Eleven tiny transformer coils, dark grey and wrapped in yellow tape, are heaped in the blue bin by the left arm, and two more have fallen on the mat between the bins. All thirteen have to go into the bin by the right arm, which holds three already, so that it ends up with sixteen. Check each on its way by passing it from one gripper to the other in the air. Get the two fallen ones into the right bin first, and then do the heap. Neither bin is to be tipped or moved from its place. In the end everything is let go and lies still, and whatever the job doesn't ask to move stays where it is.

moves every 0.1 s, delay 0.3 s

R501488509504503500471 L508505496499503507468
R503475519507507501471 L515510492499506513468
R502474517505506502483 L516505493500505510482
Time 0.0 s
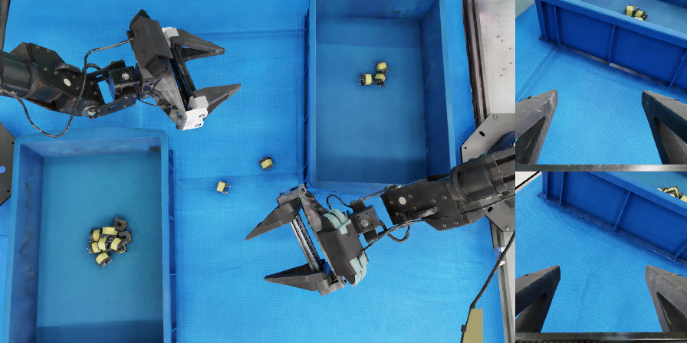C578 R505677253413536466457477587060 L496674327589531535539492408061

R505473520504507501500 L517503490500506511500
R508472525505508500500 L519504486500508513500
R507476522503507500500 L516502487500507510500
R509479525503508498500 L515501485500507511500
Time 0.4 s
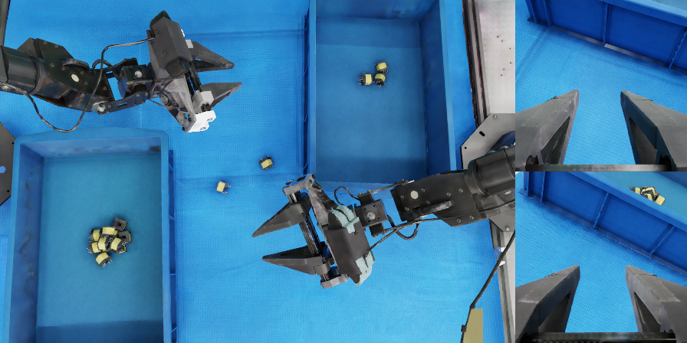C578 R506671258411538474461469587032 L499679325584545530535497406030

R513479531504509496500 L514502483500509513500
R510482526501508497500 L512500485500507510500
R514486528499508495500 L511500484500508510500
R519489531500507493500 L510500481500509512500
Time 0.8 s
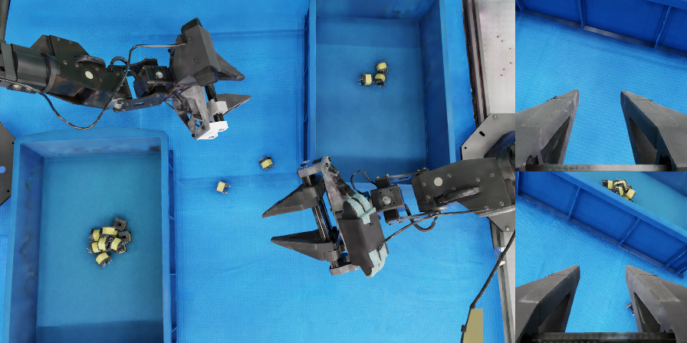C578 R510664266411542484467463587032 L502682320578559522526501404030

R515491526500506495500 L510499484500507509500
R517496527498506493500 L508499481500508510500
R522501530497506490500 L507499479500509512500
R518501526498506492500 L506498483500507509500
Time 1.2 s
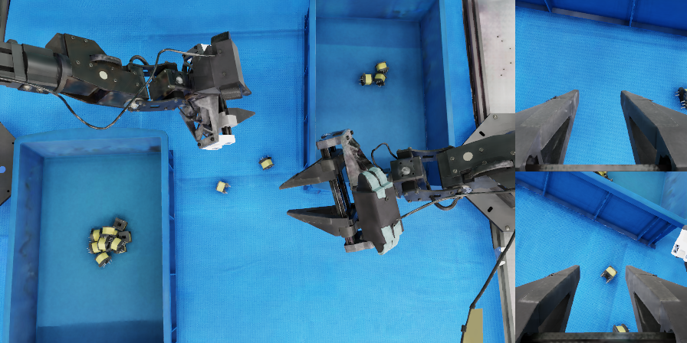C578 R515660275413548491471464588032 L504684314570570514516504401030

R518505527498506492500 L505498481499508510500
R520508528498507490500 L504498479500509512500
R516507523498506492500 L504496483500507509500
R517510525499507491500 L502496481500508509500
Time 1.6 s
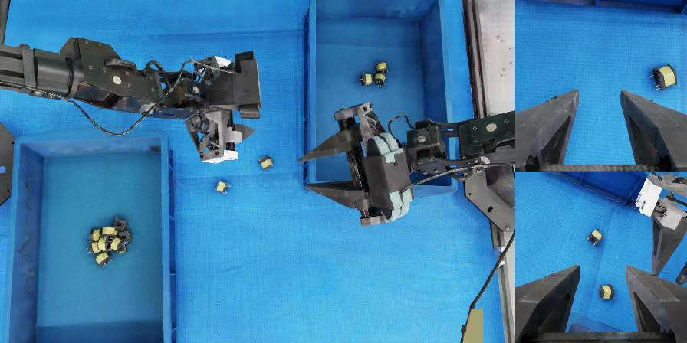C578 R523661284419559495472469591032 L504686308558581507505505400030

R520513526498507489500 L500497479500509512500
R516510523499506492500 L501496485501507509500
R518511523497507492500 L499496481501509510500
R521513522496506490500 L497497480501510512500
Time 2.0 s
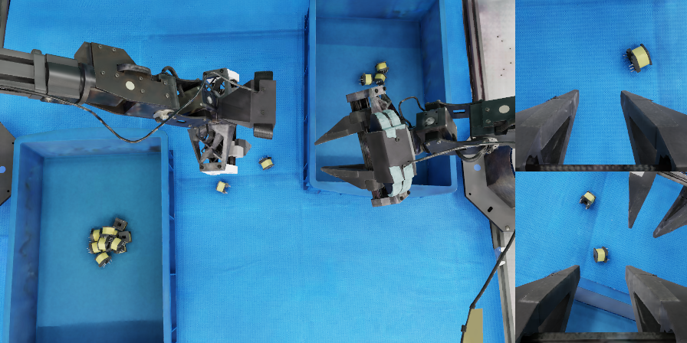C578 R530665292426568499474473593032 L502688301545589502495504400030

R516510518496505492500 L499495485501507509500
R513507511492504496500 L497494483501508510500
R512505505488501498500 L495494481502509512500
R508499506485503502500 L493494479502511513500
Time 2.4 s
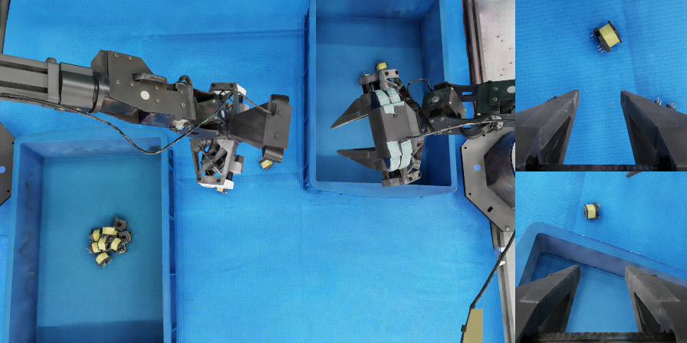C578 R535669298433574501477478595032 L500689296533594499485504401030

R503495507486504504500 L493493481502510512500
R499493506488504506500 L495492484502508510500
R499496503492503504500 L499492491501505505500
R499496504493504503500 L499492492501504504500
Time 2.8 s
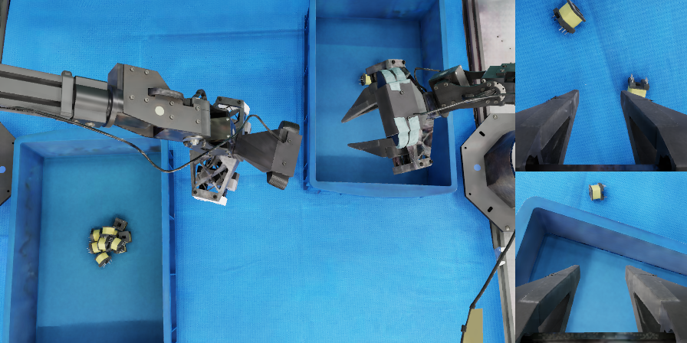C578 R539669300432573491475490596032 L495689289514599498473502404030

R498495504495503503500 L500491493501504503500
R497494506495503504500 L499492493501504504500
R498494506495503505500 L500492491501505504500
R498494505495503504500 L500492492501504504500
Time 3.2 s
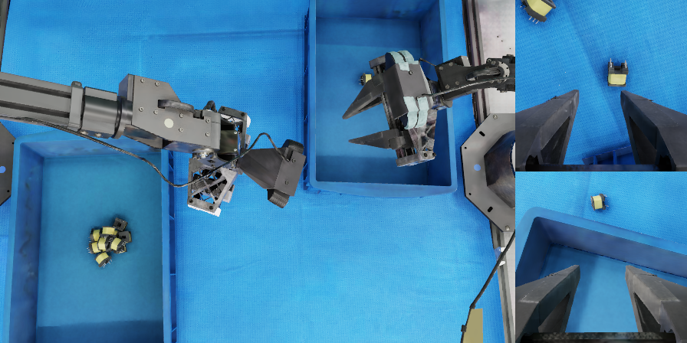C578 R538668301430570488478495597032 L493689287507600498469501405030

R498494505495503504500 L499492491501504504500
R498496504497502503500 L501492494501503502500
R498498503498502502500 L504492496
R499499502 L505492498
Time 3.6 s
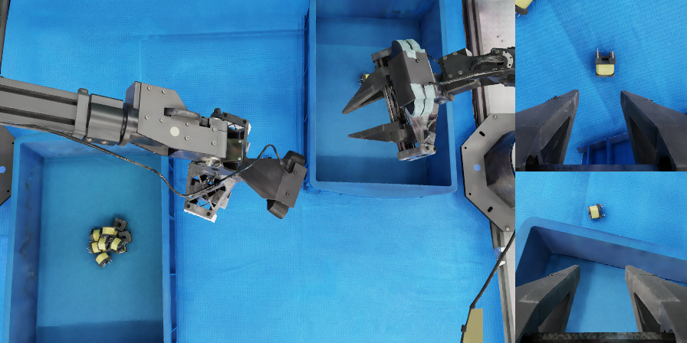C578 R538666302426566486480497598032 L491689285499600499464499407030

L506492498
R499499502 L506493498
R499499502 L505493498
L504494498
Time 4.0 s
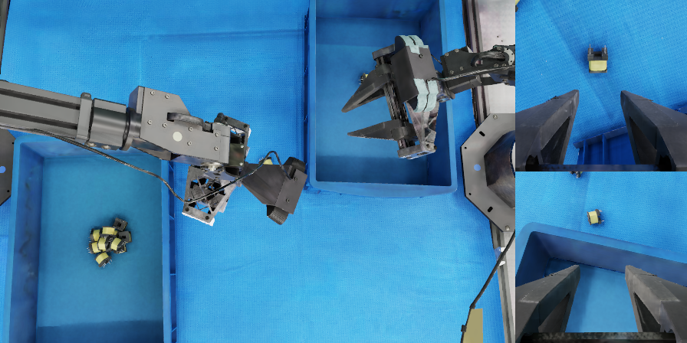C578 R538666302425565486480498598032 L491688284498600500463499407030

L502496499
L502497500
L501497500
L501498500
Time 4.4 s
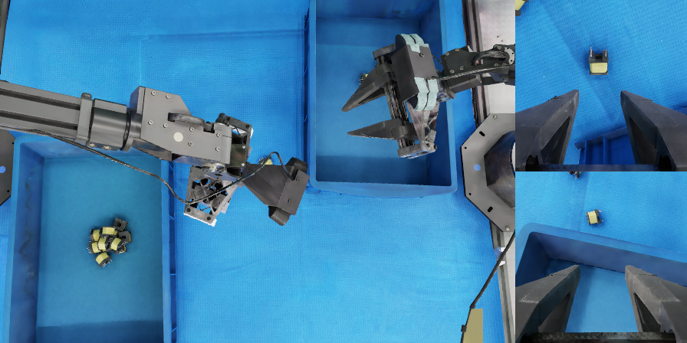C578 R538666302425565486481498598032 L492688284499600500463499407030

L501498500
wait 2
L500502500
L500505501
L501507501
L500510501
L499513502
L497515502
L496514501
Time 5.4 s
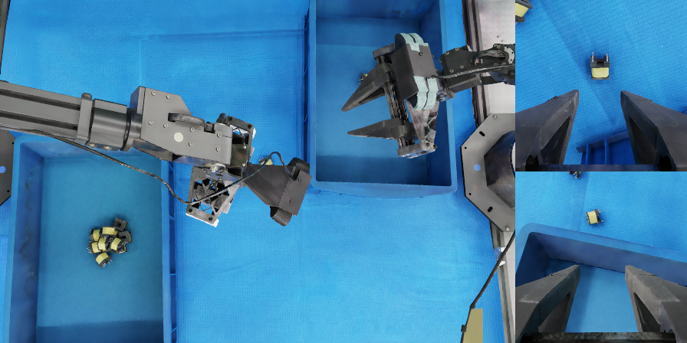C578 R538666303425565486481499598032 L493687284502600499463500407030

L495515501
L495517502
L494519502500500503500
L494519501
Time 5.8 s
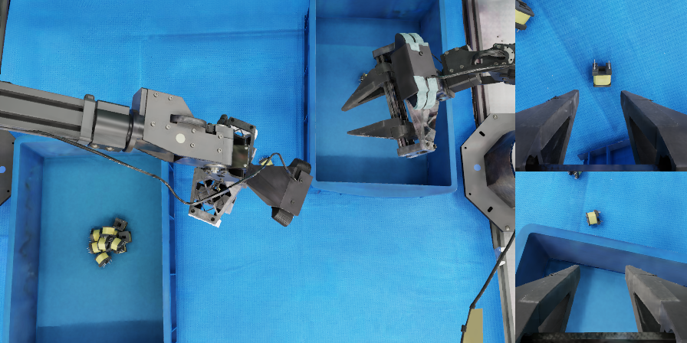C578 R537666303425565486481499598032 L494689284503600499463500407030

L494519501500500503500
L493517502500500503500
L494516501
L494517501
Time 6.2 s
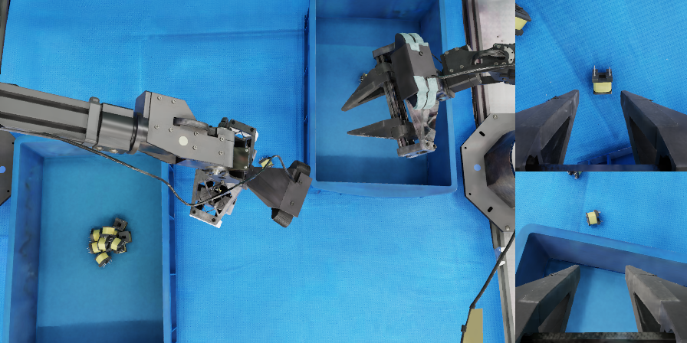C578 R537666303425565486481499598032 L494692284503600499462500407030

L493519501500499503500
L493519501500499503500
L493519501500499503500
L493516501500500503500
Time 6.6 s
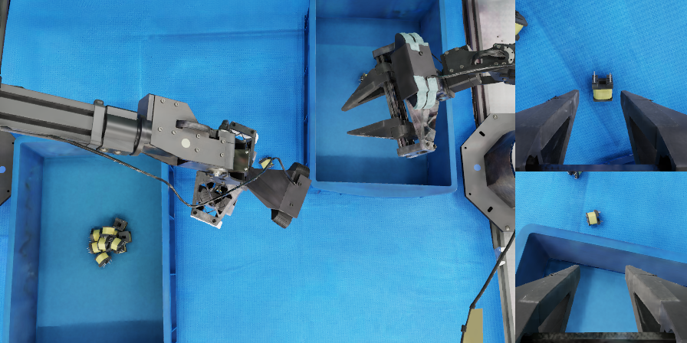C578 R537666303425565486481499598032 L495695284503600499462501407030

L493515501500500503500
L493515501500499503500
L493515502500499503500
L493515501500499503500
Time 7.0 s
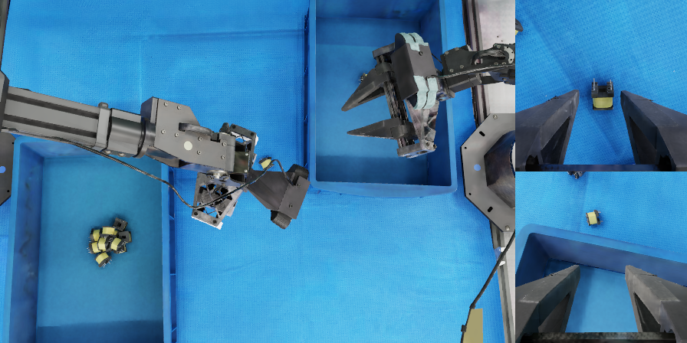C578 R537666303425565486481499598032 L495697284503600499462501407030

L492516501500499503500
L492515502500499503500
L493515501
L493515501500499503500
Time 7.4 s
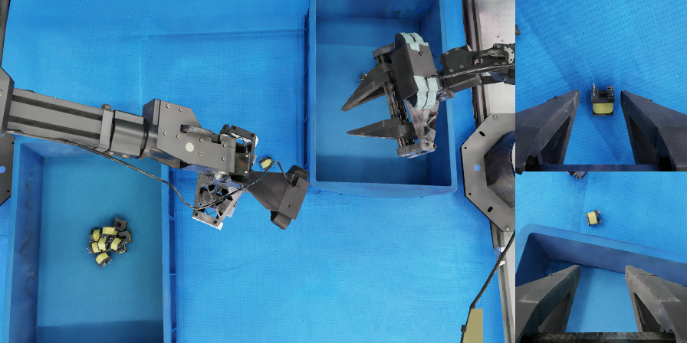C578 R537666303425565486481499598032 L495699284503600499462501407030

L493515501500499503500
L492515501500499503500
L492515502500499503500
L492515501500500503500
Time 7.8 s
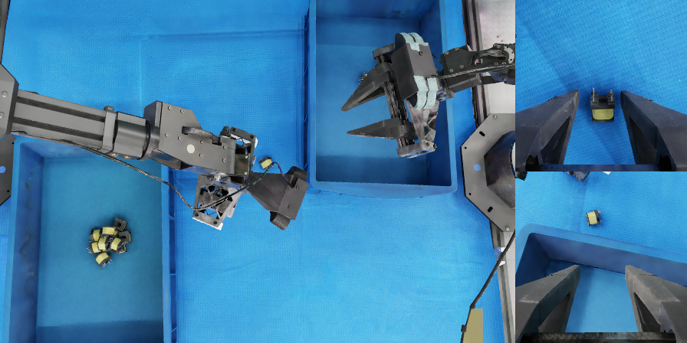C578 R537666303425565486481499598032 L495701284503600499462501407030

L493515501500499503500
L493515501500499503500
L500500500500500500500
hold
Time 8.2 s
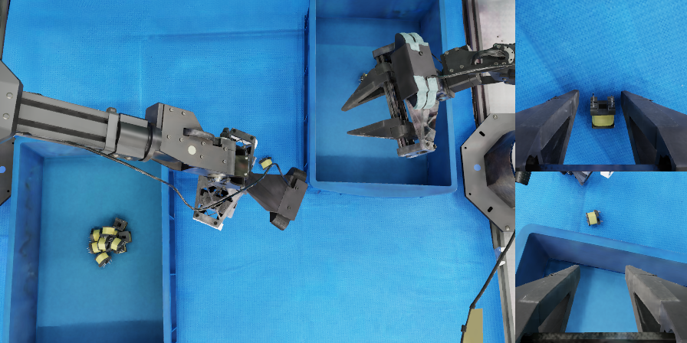C578 R537666303425565486481499598032 L495702284503600499462501407030

L499501501
hold
L495497503500499502500
L489495504500499504500
L492494503
L495496503
L497498503
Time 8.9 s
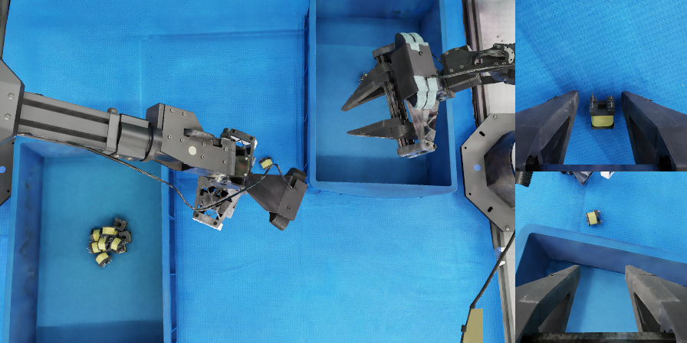C578 R537666303425565486481499598032 L493702284501600500462500407030

L497498503
L497499503500499500470
L497499503500499500470
L497500503500499500485
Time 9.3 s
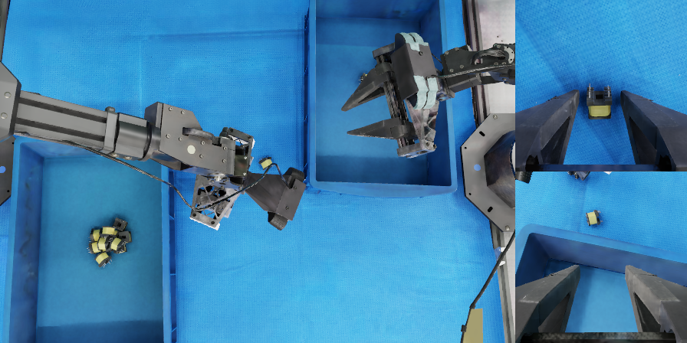C578 R537666303425565486481499598032 L493701284500600500462499407030

L498500502500499500488
L499501501500500501488
L500501500500500500488
hold
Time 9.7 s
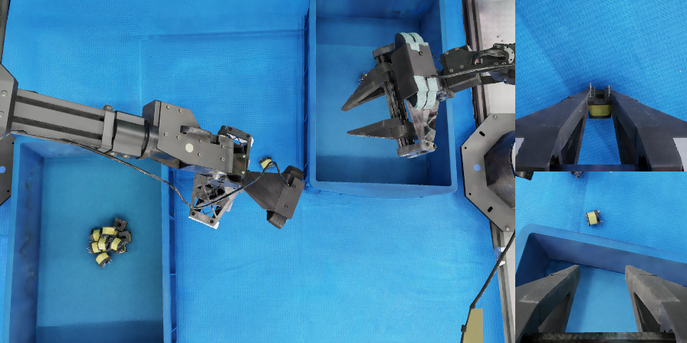C578 R537666303425565486481499598032 L492701285500600500463500407013

hold
hold
hold
R492501498499497503500 L500488500502502499490
R484501496498495505500 L500477501504503497490
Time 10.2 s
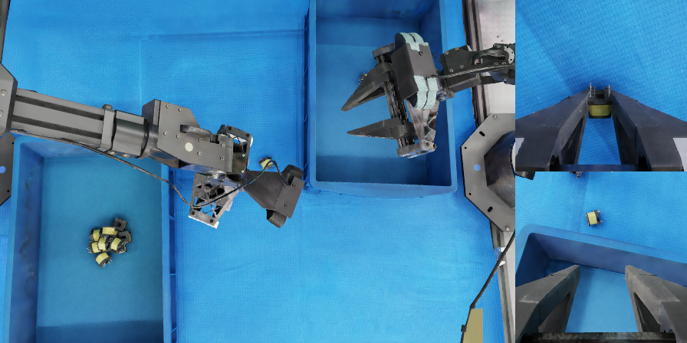C578 R537666303425565486481499598032 L492701285500600499463500407013

R480501495496494507500 L502470501508506492490
R478500496496495507500 L502471500512509489490
R478499496495495508500 L503474498515512487490
R478498496496494508500 L503475498516513487490
R478496496496494508500 L503475500516513487490
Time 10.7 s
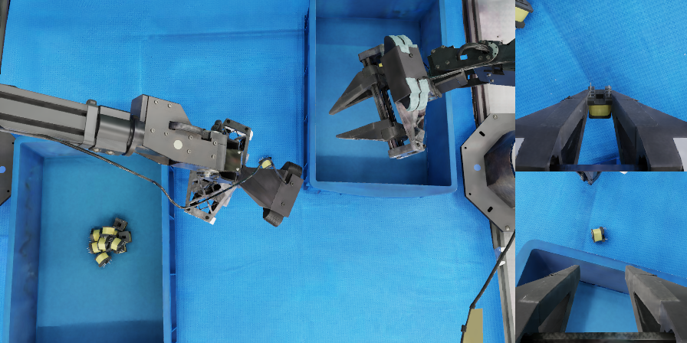C578 R531666301422559479474499596032 L493693287507599508458510410013

R478495495496494508500 L503475501516512487490
R479494495496494508500 L505475502516512486490
R479493494496494509500 L505476501516513487490
R480491494496494509500 L505476501516513487490
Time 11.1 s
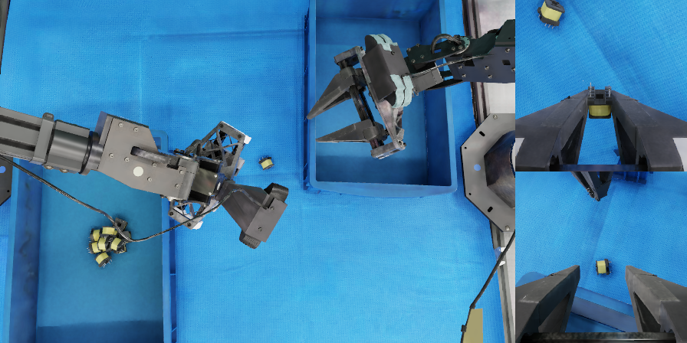C578 R523665299419550471466500594032 L494683287525594524450534421013

R479490494496494508500 L505476501516513487490
R481487493497493508500 L505475501516513486490
R482486493497492509500 L505476501516513487490
R483483492497492509500 L505476500516513487490
